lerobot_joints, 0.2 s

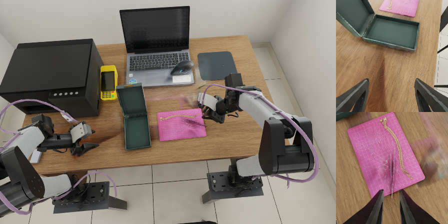R joints 0 82 47 -43 -31 -65, 267 -221 106, 18 52 -83, 93 -36 -2, 20. L joints 23 76 33 -52 50 95, 199 254 99, 25 -73 -64, -94 -33 1, 60. Camera -112 -42 858, 47 -2 -88, -8 -100 -2
{"right_j1.pos": 0.4, "right_j2.pos": 82.0, "right_j3.pos": 47.5, "right_j4.pos": -42.7, "right_j5.pos": -31.3, "right_j6.pos": -64.9, "right_grip.pos": 23, "left_j1.pos": 22.7, "left_j2.pos": 76.1, "left_j3.pos": 33.0, "left_j4.pos": -51.6, "left_j5.pos": 49.8, "left_j6.pos": 95.4, "left_grip.pos": 67}

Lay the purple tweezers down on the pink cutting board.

{"done": true}
